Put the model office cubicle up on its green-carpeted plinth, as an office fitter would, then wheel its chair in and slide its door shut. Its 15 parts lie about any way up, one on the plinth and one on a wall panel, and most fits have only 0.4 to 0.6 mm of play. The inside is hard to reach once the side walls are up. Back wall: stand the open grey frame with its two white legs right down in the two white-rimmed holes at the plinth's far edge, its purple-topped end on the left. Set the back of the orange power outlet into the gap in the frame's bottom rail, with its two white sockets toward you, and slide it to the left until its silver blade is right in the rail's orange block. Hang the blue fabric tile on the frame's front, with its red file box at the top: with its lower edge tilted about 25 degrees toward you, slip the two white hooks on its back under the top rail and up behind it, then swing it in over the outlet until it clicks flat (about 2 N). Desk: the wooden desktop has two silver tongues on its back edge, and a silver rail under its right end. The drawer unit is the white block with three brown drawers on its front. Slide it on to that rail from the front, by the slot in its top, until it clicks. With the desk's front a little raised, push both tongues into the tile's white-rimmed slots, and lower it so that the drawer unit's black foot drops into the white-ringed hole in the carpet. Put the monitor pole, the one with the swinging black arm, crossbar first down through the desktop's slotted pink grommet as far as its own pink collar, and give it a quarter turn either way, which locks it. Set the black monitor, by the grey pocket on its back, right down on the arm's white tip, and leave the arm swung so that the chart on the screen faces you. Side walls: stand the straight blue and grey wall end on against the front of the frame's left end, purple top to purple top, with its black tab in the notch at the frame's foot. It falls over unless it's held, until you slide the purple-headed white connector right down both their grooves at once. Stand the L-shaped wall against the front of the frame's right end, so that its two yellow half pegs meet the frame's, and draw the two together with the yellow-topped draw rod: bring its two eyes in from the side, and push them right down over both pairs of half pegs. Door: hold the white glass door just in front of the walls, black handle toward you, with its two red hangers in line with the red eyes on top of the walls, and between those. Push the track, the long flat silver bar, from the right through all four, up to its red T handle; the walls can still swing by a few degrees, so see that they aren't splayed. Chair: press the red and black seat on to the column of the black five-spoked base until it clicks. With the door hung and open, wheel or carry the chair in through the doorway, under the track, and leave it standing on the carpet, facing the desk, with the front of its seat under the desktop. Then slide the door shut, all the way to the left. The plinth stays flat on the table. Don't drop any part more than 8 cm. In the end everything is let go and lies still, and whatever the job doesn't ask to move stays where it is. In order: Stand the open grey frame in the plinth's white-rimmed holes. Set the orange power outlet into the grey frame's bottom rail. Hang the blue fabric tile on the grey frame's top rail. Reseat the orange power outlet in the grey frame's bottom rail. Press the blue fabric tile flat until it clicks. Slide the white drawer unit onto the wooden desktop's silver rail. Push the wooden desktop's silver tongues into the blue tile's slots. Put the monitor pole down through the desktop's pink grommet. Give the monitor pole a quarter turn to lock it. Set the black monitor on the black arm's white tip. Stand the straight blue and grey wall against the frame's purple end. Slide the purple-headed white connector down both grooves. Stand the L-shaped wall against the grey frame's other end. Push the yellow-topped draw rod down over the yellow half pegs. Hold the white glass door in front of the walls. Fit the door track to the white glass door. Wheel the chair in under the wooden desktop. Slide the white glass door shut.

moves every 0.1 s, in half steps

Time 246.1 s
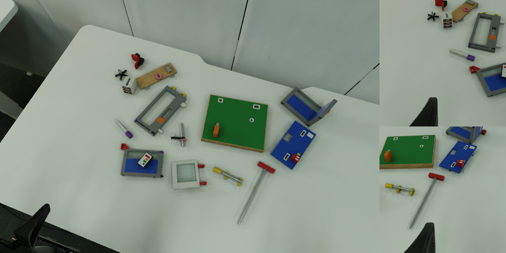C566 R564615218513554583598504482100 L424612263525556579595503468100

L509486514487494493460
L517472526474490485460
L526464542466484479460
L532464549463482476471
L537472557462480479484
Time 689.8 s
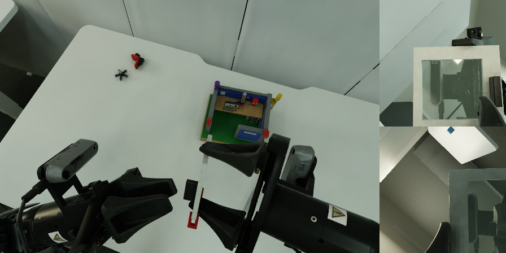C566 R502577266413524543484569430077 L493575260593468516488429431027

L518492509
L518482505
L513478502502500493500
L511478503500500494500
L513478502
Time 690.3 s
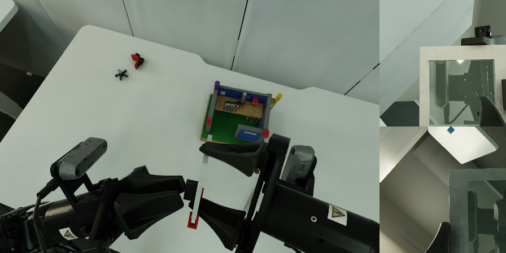C566 R502577266413524543484569430077 L497576261594469517489428431027

L516476503
L516478505
L514484504
L509486503
L505488503
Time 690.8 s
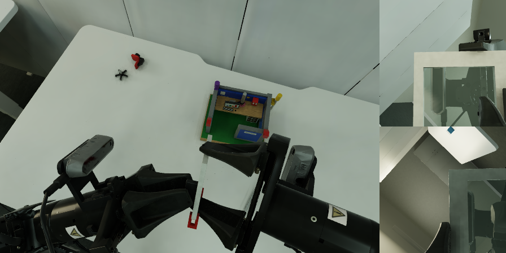C566 R502577266413524543484569430077 L499574261593468516488428431027

L503488501
L501488502
L501488502
L501490502
L500494500
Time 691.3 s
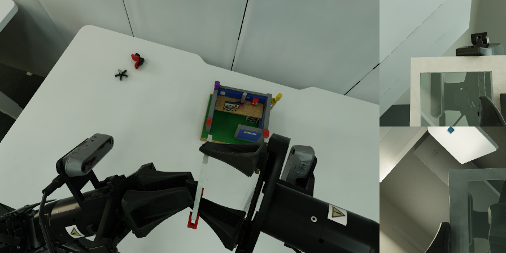C566 R502577266413524543484569430077 L499573261593467517487429431027

hold
hold
hold
L500500500500500500472
L500500500502500499472
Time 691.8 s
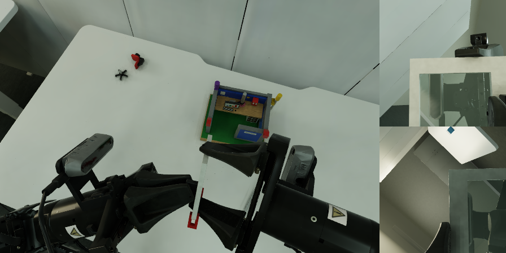C566 R502577266413524543484569430077 L499573261593467517487429431010

L500500500500500500487
L501500502501500502494
L501502502501500502494
L500502500500500500494
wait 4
R497500499500500500514
R499500498500500500511
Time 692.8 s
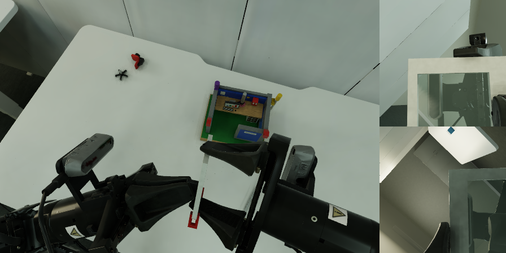C566 R502576266413524543484569430083 L499573261593467517487429431007

R500500500500500500508
hold
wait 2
R511500496
R520498491
R522498489
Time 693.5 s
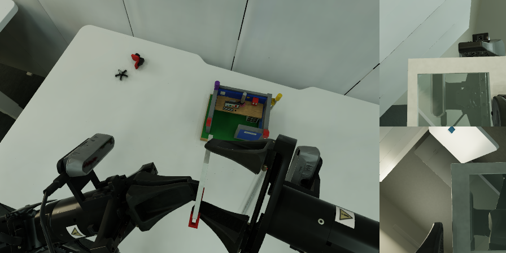C566 R504575266413523543484570430088 L500573261593467517487429431007

R520498490
R518502490
R518504490
R518506490
R518508490
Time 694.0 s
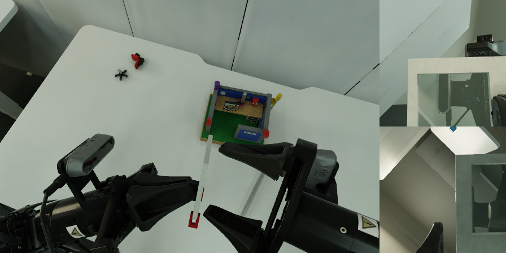C566 R508574264413522543484570431088 L500573261593467517487429431007

R518508490
R512508492
R507508496
R503510497
R502512499
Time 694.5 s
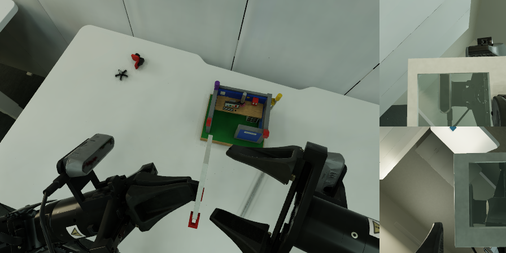C566 R509573263412522543484570430088 L500573261593467517487429431007

R502512499
R502512499
R502510499
R502506499
hold
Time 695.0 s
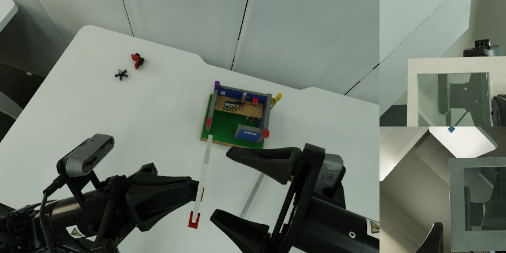C566 R509575263413523543484569430088 L500573261593467517487429431007

hold
hold
hold
R514522510510500486460 L491492511502492506494
R530544522519500473460 L483486520503486510494
R539560532526496462461 L476482529504480513494
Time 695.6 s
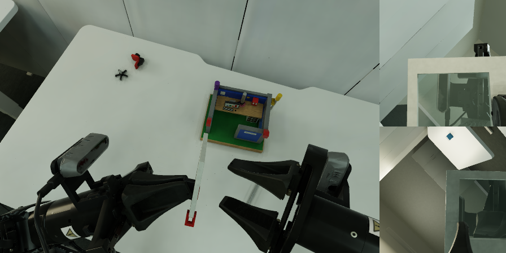C566 R512578264415528545490575434046 L498573262593470519492429430007

R541568537529494459480 L473478534502478514494
R539574542528492457493 L470476537502476512494
R535574545528490457500 L467478536502476512494
R534574548527488458500 L466482538500476513494
R535574550527488458500 L466486538500478515494
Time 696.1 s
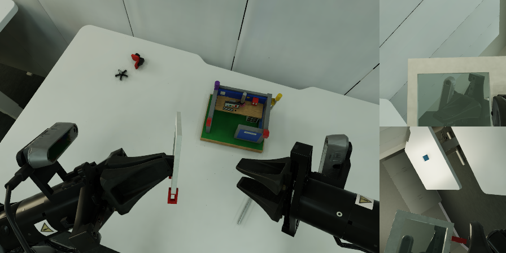C566 R519593271421543544517584449033 L492570268592478533509430429007

R535570552527488458500 L468490537499478515494
R537566551528486457500 L470492537499478515494
R539566551528484457500 L474498538499480515494
R538566549528482457500 L475500539499480515494
R540566546528480457500 L475502539497480516494
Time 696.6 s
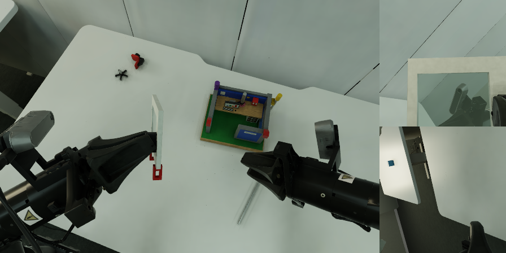C566 R525607278428555543543583465033 L487570275588487545525431432007

R541566544527480458500 L474502538497480516494
R540566542527478458500 L474504538497480516494
R542566539525476459500 L474506536497482516494
R541566537525474459500 L471506534497482518494
R542566535523474459500 L470506531495484518494
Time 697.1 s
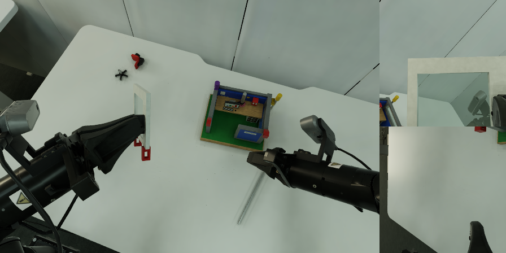C566 R533622283437567540568572486033 L482573282583499556541433438007

R542564533523472459500 L469506529495484518494
R544564532521470460500 L469508527493486519494
R545566530521468460500 L467508523493486519494
R544564528520468462500 L468508519491486519494
R544564526518466463500 L467510515491488519494
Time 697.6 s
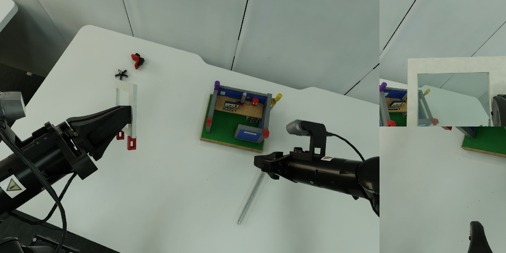C566 R542637287448578535585551513033 L476577288575514564557437447007

R544564526518464463500 L464510513491488519494
R543564524518464465500 L463510510491490519494
R543564522516464465500 L464510507490492520494
R544564520516462465500 L465510501490494522494
R543562518514460466500 L465512496488496521494
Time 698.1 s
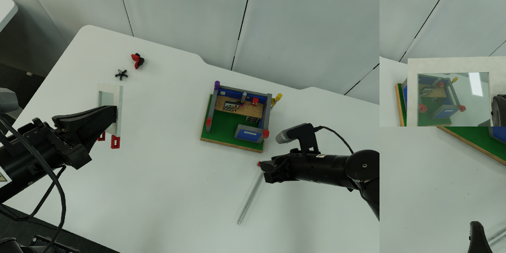C566 R550651289457585529586530540033 L469581290568530567569443456007

R543562516515460468500 L468512491488498521494
R543562516513460469500 L472514490488500521494
R542562514514458470500 L477518488487504519494
R542560514512458471500 L481522487487506519494
R531540513510470480500 L490512488491504511494
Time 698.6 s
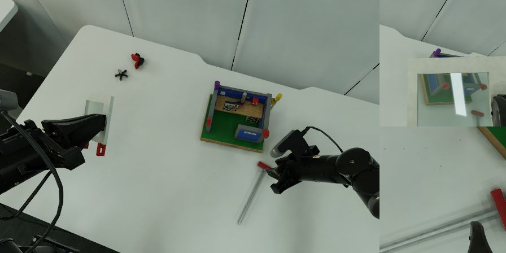C566 R557663289465590523575513565033 L464585289563545564577450460007

R527536512509474482500 L497514490491506511494
R526534511509474482500 L498516494492506509494
R526536511507474483500 L499518496493506511494
R520526510507482487500 L501512496494506506494
R518522511507484487500 L504514499494506506494
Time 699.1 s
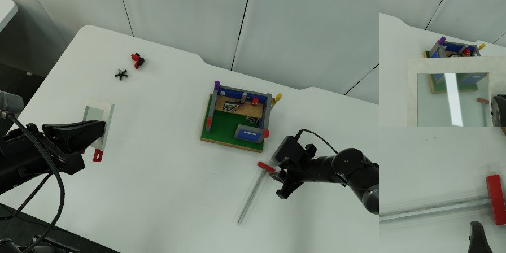C566 R561670289469593521564505577033 L464588288562550560578452459007

R516518512507486489500 L504516501494506506494
R516520512505486490500 L506516500492504507494
R516520510505486490500 L506518500492504507494
R516518510505486490500 L506516498491504505494
R516518510506486492500 L504514501493504504494
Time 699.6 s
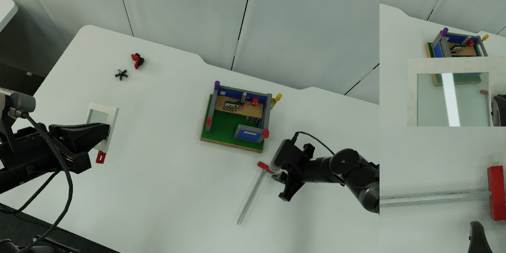C566 R563673289471594519557501582033 L464591288562554557579454459007

R514516510504488492500 L504514499493506504494
R512512511505492494500 L504510499495504504494
R508506512505496494500 L503506497
R508504512 L504504499
R506502513 L502504499
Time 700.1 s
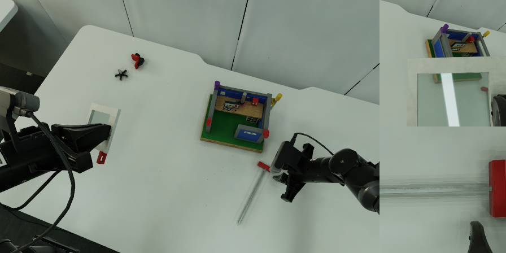C566 R564674289472594519553499585033 L464592288562555556578454458007

R506502511
R506502511
R503502510
R502502506
hold
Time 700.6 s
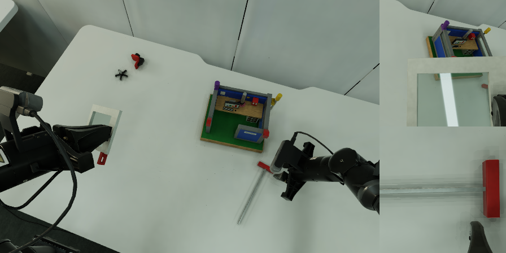C566 R565675290473594520553497585033 L465593288562557554579454459007

hold
hold
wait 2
R497508503
R493516504
R494522506
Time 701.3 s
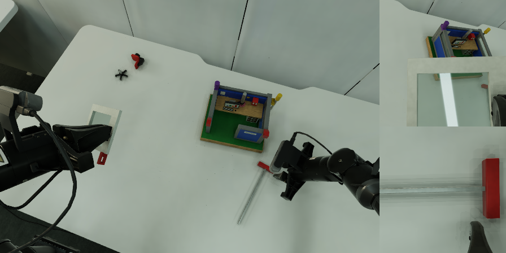C566 R566676290474594520553497585033 L465593288562557554579454459007

R491522505
R487518506
R485514507
R485514507
R485514507
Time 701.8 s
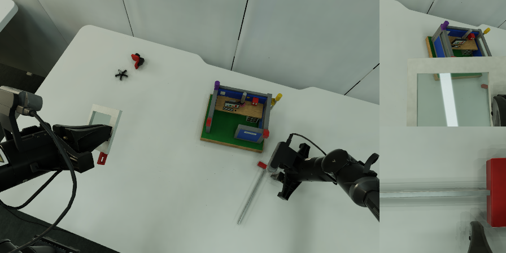C566 R565681291474595520553497585033 L465593288562557554579454459007

R487512504
R489506504
R490500503
R490498503
R490498501
R490498501
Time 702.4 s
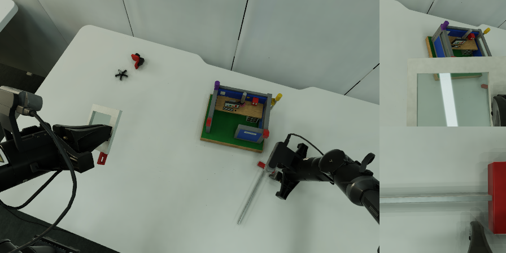C566 R564682291474595520553497585033 L465593288562557554579454459007

R492500501
R496500499
hold
hold
hold
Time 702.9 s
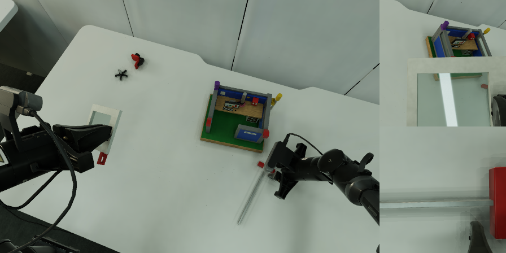C566 R563682292474594520553497585033 L465593288562557554579454459007

R500500500498500501466
R500500500498500501466
R500500500498500501482
R502500499500500500489
R502500499500500500489
R502500499500500500489
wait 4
R500486500 L507500510508508512494
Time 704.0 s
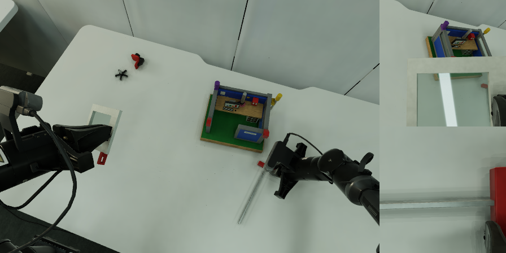C566 R563681292474594520553497585011 L465593288562557554579454458007

R502470499 L517502520514516525494
R506462500498506501490 L520502529519522534494
R511456503498510501490 L521506533523524539494
R521462506498518501490 L523506533523524539494
R527466506498522501490 L525508534523524539494
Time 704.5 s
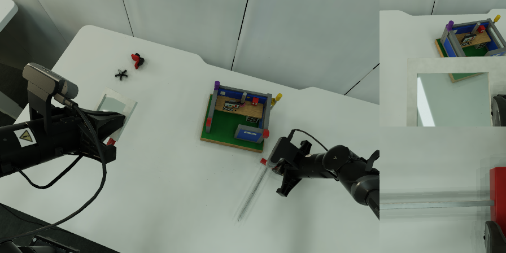C566 R564677292474594520557498582011 L470594294557563553579475444007

R542468506496532499490 L525506534523524539494
R550464507496540499490 L525508534523526541494
R557462507496546499490 L524516530523526541494
R559460507496548501490 L524522528522526541494
R558460505496548501490 L523530526519526540494
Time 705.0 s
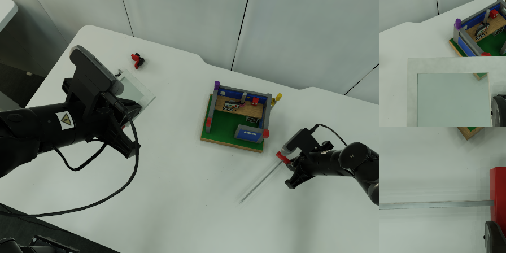C566 R574671294481595523579501562011 L476597301548570552569507428007

R560460504496548501490 L520534523519524540494
R559460502497548499490 L519536521517526541494
R561460500497548499490 L519536521517526541494
R561458500500548500490 L521536521517526541494
R561458500500548500490 L521536519519526540494
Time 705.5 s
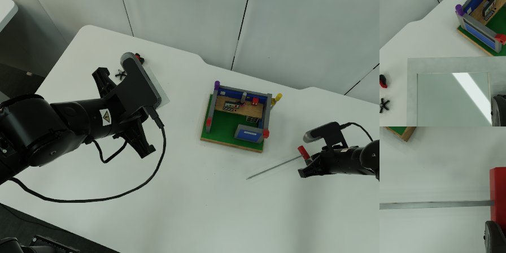C566 R585665294489596526595502532011 L482605305537577552549532419007

R560458498502548499490 L521534519519528540494
R561456495502548499490 L523532518519528540494
R563456495502548499490 L524532517519528540494
R563456495502548499490 L524532516518528538494
R559456494504546499490 L524532516518528538494
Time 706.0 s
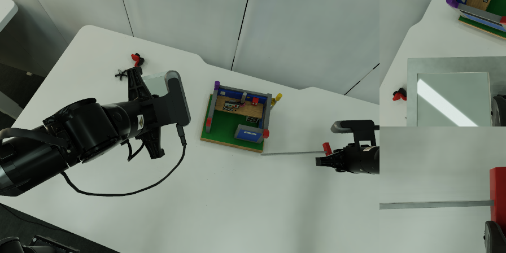C566 R596659293498596527600502500011 L487613308527579554521550416007

R556458491504544499490 L524530516518528538494
R546464492504538499490 L526528515518528538494
R536470493504532499490 L526528515520530538494
R506484500504522499490 L527526512520530538494
R483494507503516497490 L529526512520530538494
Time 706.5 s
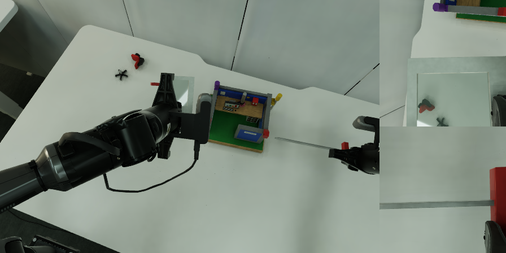C566 R602655292505596528597502476011 L494621311519579558489561421007

R485498505503510497490 L531526511520530538494
R487496504 L530526509520530538494
R497492503 L530524509520530536494
R501490502 L532524509520530536494
R501490502 L533522506522530535494
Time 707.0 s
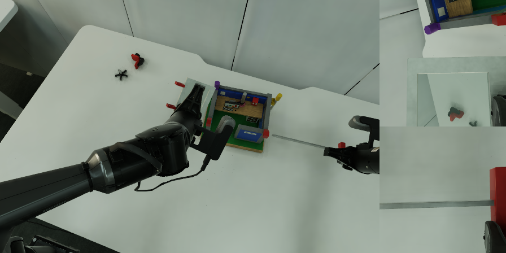C566 R600655293506596527596502473011 L501628312513576564457563435007

R499490503 L533522506522530537494
R499492503 L535522504522530537494
L537520503522530535494
L536520501524530535494
L537520499524530535494
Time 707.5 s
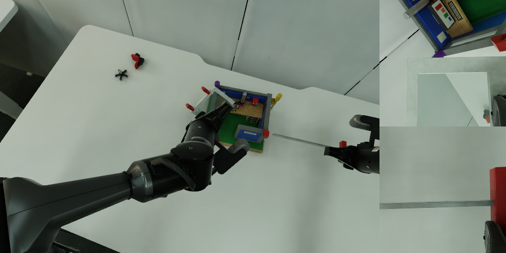C566 R600654293507596529596501473011 L510635312511570570431556455007

L539522496524530535494
L541522496524530535494
L538528494524530535494
L537532492524530536494
L537534490522530537494
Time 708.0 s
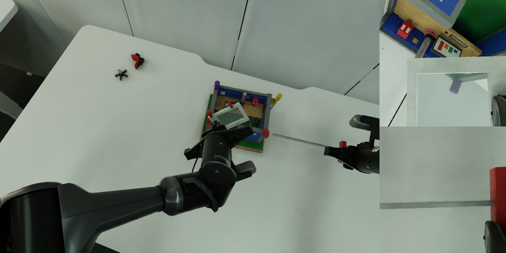C566 R600654293507596529596501473011 L519644310512564576411541480007

L536536489522530535494
L536536487524530535494
L535538485524530535494
L536538482524530535494
L538536480524532535494
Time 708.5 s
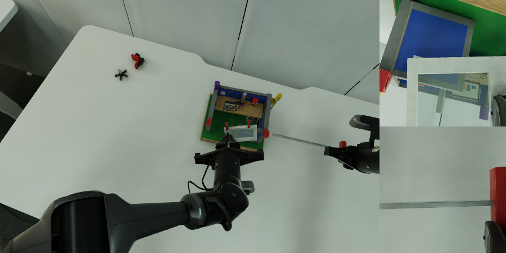C566 R600654293507596529596501473011 L526654306515558580403522502007

L534532481522528531494
L528526483521526527494
L524522497519520521494
L519516509517514515494
L513508515514510510494
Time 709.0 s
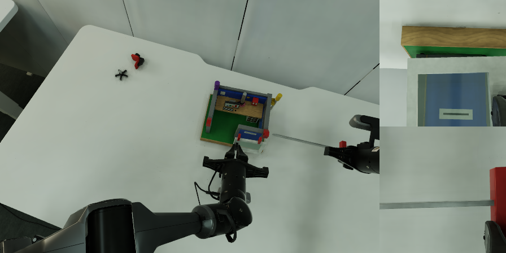C566 R600654293507596529596501473011 L532663303520554582402504521007

L508502518510504505494
L505496523509502503494
L503494524507500502494
L502494525506500500494
L502496525
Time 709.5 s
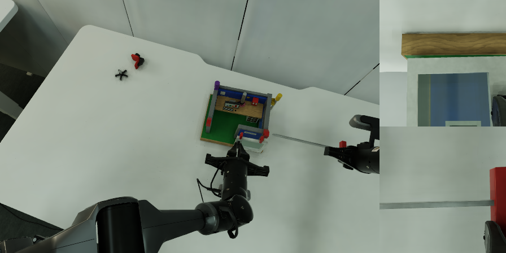C566 R600654293507596529596501473011 L534666306520552583403501523007

L503498522
L504496518
L504494513
L503492510
L502492506
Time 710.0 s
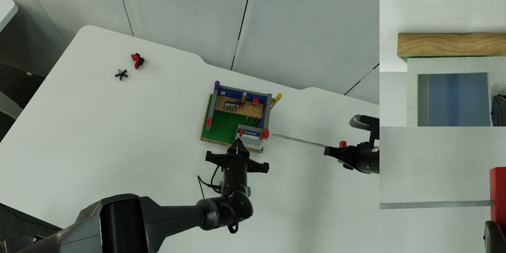C566 R600654293507596529596501473011 L534667308520552583403501522007

L500492506
L500492506
L499492504
L499494503
L498496501
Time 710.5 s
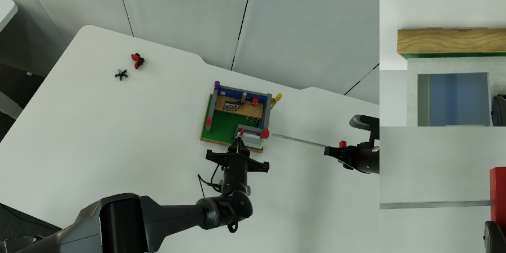C566 R600654293507596529596501473011 L534666308521551584403501524007

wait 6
L498496501
hold
L501496502
hold
hold
hold
R498504501504496499490 L501496508
R499506503505494496490 L500496515504500499494
